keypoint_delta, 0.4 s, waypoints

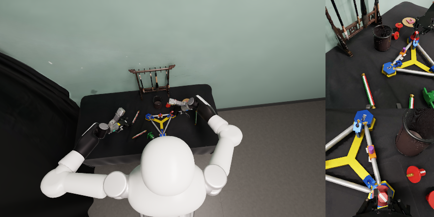R 58 1203 550, -61 79 10, 16 0 99, 17. L -286 1115 434, 48 70 53, 74 0 -67, 52. Camera 1267, -2 90 44, 100 2 0

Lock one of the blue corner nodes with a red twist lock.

R500504500502499518497499483 L499500500504500496497501503
